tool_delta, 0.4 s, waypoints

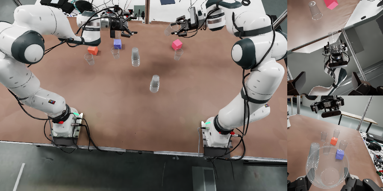R 209 824 860, -92 38 6, -5 -25 97, 62. L -32 745 805, 98 18 12, -4 -41 91, 90. Camera 1124, 1 92 39, 100 -1 0

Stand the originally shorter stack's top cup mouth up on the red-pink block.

R329541455509457525501 L498499499500500500499
